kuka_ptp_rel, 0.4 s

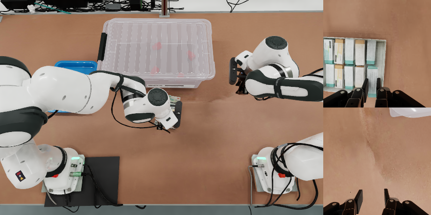R joints 26 -16 -1 -157 1 141 -57, 347 -359 152, 0 0 -100, 99 -13 0, 42. L joints -55 17 -14 -132 14 151 19, 203 30 71, 4 -4 -100, -99 13 -5, 18. Camera -82 21 1040, 35 1 -94, 0 -100 -1

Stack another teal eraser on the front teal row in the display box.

R: GRIP(41.7)
L: PTP_REL {A1 0.39, A2 0.05, A3 -0.26, A4 0.15, A5 -0.78, A6 -0.13, A7 0.86}
L: GRIP(0.1)
